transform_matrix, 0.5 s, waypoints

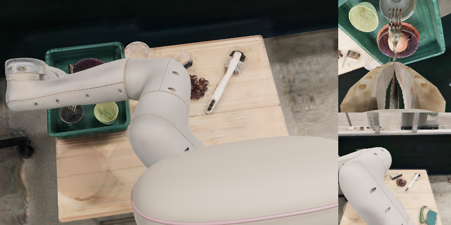R 673 285 232, 40 -24 -88, 53 85 1, 7. Camera 54 110 1362, 38 -8 -92, -20 -98 0
matrix: -0.748 0.527 0.403 0.673 0.470 0.850 -0.238 0.285 -0.468 0.012 -0.884 0.232; gripper: 0.007

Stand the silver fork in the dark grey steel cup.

matrix: -0.745 0.527 0.409 0.676 0.463 0.850 -0.253 0.293 -0.481 0.001 -0.877 0.231; gripper: 0.000
